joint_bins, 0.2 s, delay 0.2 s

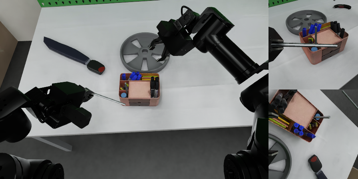R joints -52 -33 53 -80 -4 4 83, 496 -80 220, -14 62 -77, 89 41 17, 59. L joints -86 101 -115 -154 -17 19 -33, 308 190 237, 52 -43 -74, -60 43 -68, 7. Camera -1 -1 857, 46 2 -89, -3 -100 -4

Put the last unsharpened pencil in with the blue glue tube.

128 128 128 128 128 128 128 143 126 121 135 129 92 103 131 0
